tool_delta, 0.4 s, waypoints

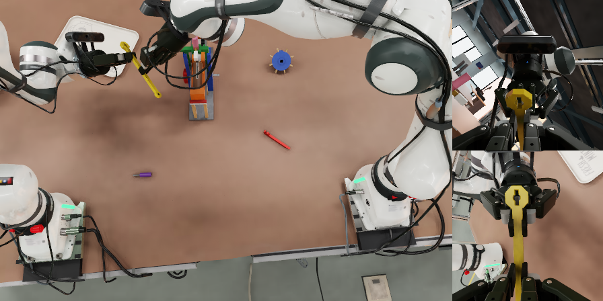R -239 804 528, -69 66 -29, 45 71 54, 12. L -282 800 570, 89 -43 -13, -43 -72 -54, 12. Camera 1088, -1 94 33, 100 1 0

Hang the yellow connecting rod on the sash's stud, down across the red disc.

R500499500500500499515 L500499500500500500488
